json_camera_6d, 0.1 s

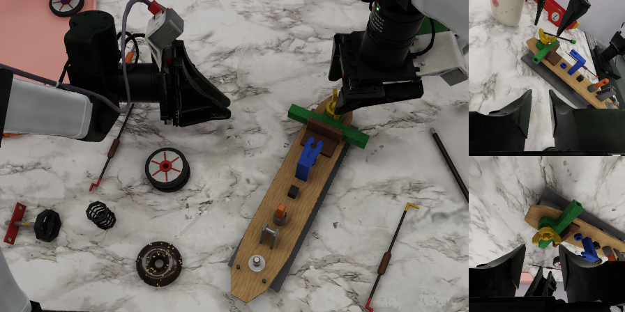R 158 -93 670, 6 40 91, 4 91 -40, 53. L -18 -79 694, 100 -1 6, 5 62 -78, 25. Camera 697, -5 -41 -91
{"right": {"position": [0.158, -0.093, 0.670], "rotation": [0.997, -0.062, -0.034, 0.043, 0.914, -0.403], "gripper": 0.053}, "left": {"position": [-0.018, -0.079, 0.694], "rotation": [0.026, -0.782, -0.622, 0.055, 0.623, -0.781], "gripper": 0.025}}

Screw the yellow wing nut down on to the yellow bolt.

{"right": {"position": [0.158, -0.102, 0.645], "rotation": [0.958, -0.279, 0.066, 0.281, 0.869, -0.408], "gripper": 0.043}, "left": {"position": [-0.018, -0.079, 0.694], "rotation": [0.026, -0.782, -0.622, 0.055, 0.623, -0.781], "gripper": 0.025}}
